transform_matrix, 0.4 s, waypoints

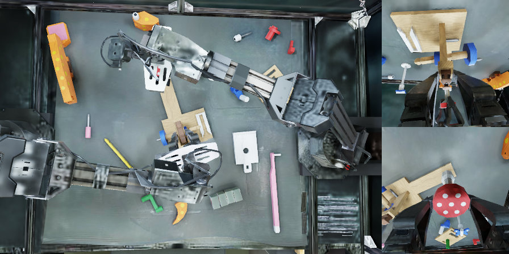R 200 45 137, 2 2 -100, 99 -11 1, 51. L 28 -8 114, 49 13 -86, -30 95 -2, 22. Camera 10 10 846, 5 -6 -100, 1 -100 6
right matrix: 0.110 0.994 0.015 0.200 0.994 -0.110 0.017 0.045 0.019 0.013 -1.000 0.137; gripper: 0.051
left matrix: -0.822 -0.299 0.485 0.028 -0.267 0.954 0.135 -0.008 -0.503 -0.019 -0.864 0.114; gripper: 0.022

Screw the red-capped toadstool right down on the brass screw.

right matrix: 0.793 0.609 0.002 0.200 0.609 -0.793 0.011 0.047 0.009 -0.008 -1.000 0.126; gripper: 0.047
left matrix: -0.824 -0.306 0.477 0.030 -0.264 0.952 0.155 -0.006 -0.501 0.002 -0.865 0.107; gripper: 0.000
